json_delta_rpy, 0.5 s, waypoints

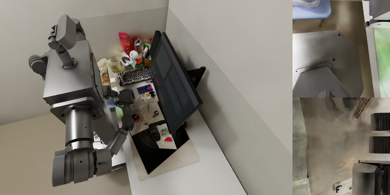R 214 112 23, 14 20 -97, -56 -79 -24, 31, tips -62 -70 134, -65 -108 131, -41 -124 129, -6 -90 64. L 66 136 25, -7 -25 -97, 95 28 -14, 99, tips -59 60 142, -82 170 130, -61 198 127, -11 105 32. Camera 181 -537 973, 16 55 -82, 96 -28 0

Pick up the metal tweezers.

{"right": {"position": {"x": -1.0, "y": 0.5, "z": -3.6}, "rotation": {"roll": -0.2, "pitch": 0.3, "yaw": 0.1}, "grip": 0.19, "thumb": {"thumb_x": -0.2, "thumb_y": -4.0, "thumb_z": -3.4}, "index": {"index_x": 1.3, "index_y": 2.9, "index_z": -2.3}, "middle": {"middle_x": 1.5, "middle_y": 3.6, "middle_z": -2.6}, "ring": {"ring_x": 0.0, "ring_y": 0.0, "ring_z": -0.1}}, "left": {"thumb": {"thumb_x": 0.4, "thumb_y": 0.7, "thumb_z": -0.4}, "index": {"index_x": 0.2, "index_y": -0.4, "index_z": 0.0}, "ring": {"ring_x": 0.1, "ring_y": 0.0, "ring_z": 0.2}}}
